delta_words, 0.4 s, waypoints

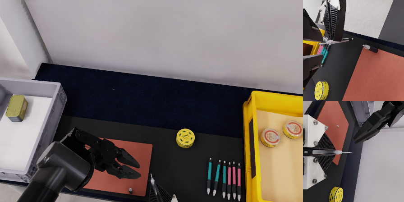R 10 913 255, -34 24 91, 94 0 35, 10. L -48 855 296, 71 70 -10, -11 25 96, 25. Camera 1001, 0 83 55, 100 0 0

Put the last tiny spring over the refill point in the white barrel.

R right 1 near 1 tipaway 0 close 10 L left 50 away 20 tipaway 27 cw 32 tipleft 24 open 1
